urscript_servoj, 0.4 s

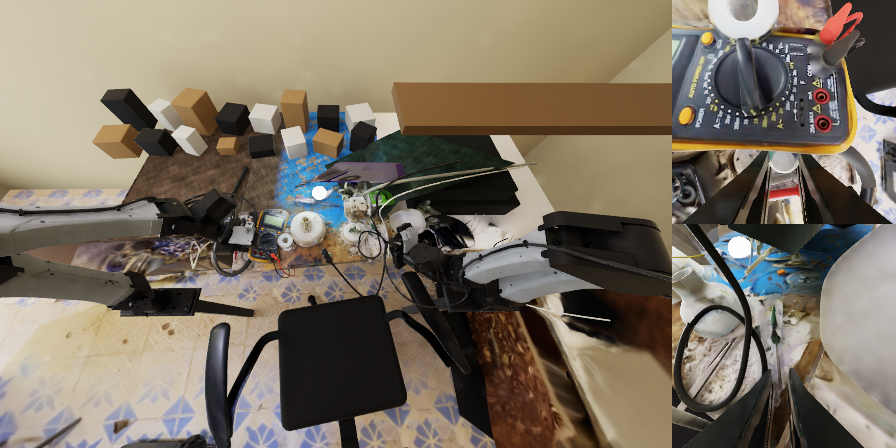R joints 70 94 13 42 29 27, 182 -231 17, 69 47 -55, 52 -85 -8, 16. L joints -47 88 43 -30 15 45, 168 249 34, -1 -37 -93, -100 7 -2, 27. Camera -68 -34 657, 45 -2 -89, -1 -100 1
servoj([1.2163, 1.6360, 0.2228, 0.7295, 0.5010, 0.4705]) # right
rq_move(213) # right
servoj([-0.8121, 1.5309, 0.7583, -0.5238, 0.2627, 0.7920]) # left
rq_move(185) # left

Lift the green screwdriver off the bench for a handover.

servoj([1.2156, 1.6421, 0.2134, 0.7379, 0.4998, 0.4543]) # right
rq_move(215) # right
servoj([-0.8168, 1.5328, 0.7235, -0.5077, 0.2617, 0.7873]) # left
rq_move(255) # left
